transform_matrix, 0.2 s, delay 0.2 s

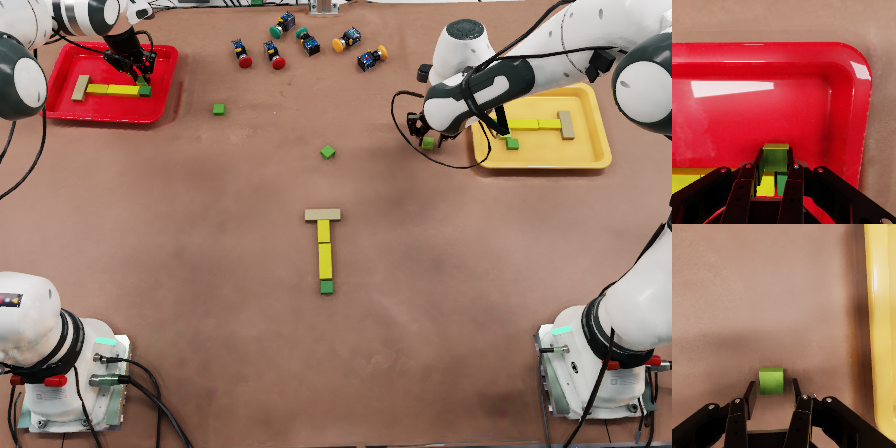R 488 -254 22, -2 0 -100, -15 -99 0, 44. L 715 504 21, -5 0 -100, -9 -100 0, 27. Camera -179 -14 1016, 41 0 -91, -2 -100 -1
right matrix: 0.989 -0.149 -0.020 0.488 -0.149 -0.989 0.002 -0.254 -0.020 0.001 -1.000 0.022; gripper: 0.044
left matrix: 0.994 -0.092 -0.054 0.715 -0.092 -0.996 0.005 0.504 -0.054 0.000 -0.999 0.021; gripper: 0.027

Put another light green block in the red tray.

right matrix: 0.987 -0.158 -0.011 0.494 -0.158 -0.987 0.004 -0.252 -0.012 -0.003 -1.000 0.016; gripper: 0.040
left matrix: 0.994 -0.092 -0.058 0.715 -0.091 -0.996 0.005 0.504 -0.059 0.000 -0.998 0.022; gripper: 0.044
